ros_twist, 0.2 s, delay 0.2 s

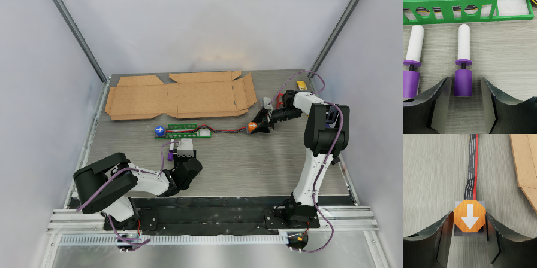R 383 -203 58, 1 90 -43, 100 -1 -2, 38. L 257 97 23, 91 -4 -42, -4 -100 1, 41. Camera -112 24 853, 50 1 -87, -1 -100 -2

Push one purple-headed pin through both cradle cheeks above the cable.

right_twist: {linear: {x: 0.000, y: 0.000, z: 0.000}, angular: {x: 0.00, y: 0.00, z: 0.00}}
right_gripper: {position: 0.000}
left_twist: {linear: {x: 0.000, y: 0.000, z: 0.000}, angular: {x: 0.00, y: 0.00, z: 0.00}}
left_gripper: {position: 0.040}
